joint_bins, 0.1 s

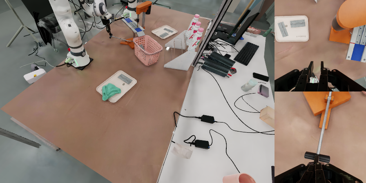R joints 57 1 28 -153 -28 155 80, 47 -94 95, 20 7 -98, 52 -86 5, 0. L joints -16 -32 -23 -131 -11 101 -10, 286 254 397, 1 0 -100, -40 -92 0, 23. Camera 845 -1154 858, -22 54 -81, 90 44 5

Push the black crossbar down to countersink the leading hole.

128 123 128 128 137 125 120 0 128 128 128 128 128 128 128 64
